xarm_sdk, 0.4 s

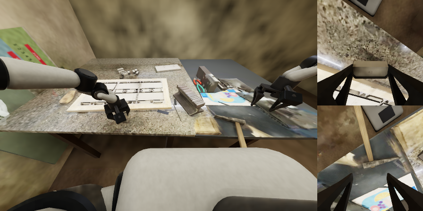R 345 -423 168, -14 9 -99, 55 84 -1, 64. L 370 269 66, 1 0 -100, -51 86 0, 64. Base. Camera 63 59 468, 70 0 -72, -1 -100 0
right.set_servo_cartesian([345.5, -422.7, 168.3, -179.7, -9.5, 146.9])
right.set_gripper_position(606)
left.set_servo_cartesian([369.6, 269.3, 66.1, -179.9, 0.5, -149.6])
left.set_gripper_position(609)
base.move(0.0, 0.0, 0.0)

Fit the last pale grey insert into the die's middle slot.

right.set_servo_cartesian([344.8, -421.8, 151.7, -179.8, -9.6, 148.7])
right.set_gripper_position(616)
left.set_servo_cartesian([397.9, 273.4, 65.6, -179.8, 0.6, -132.9])
left.set_gripper_position(513)
base.move(-0.2, -0.1, 0.0)
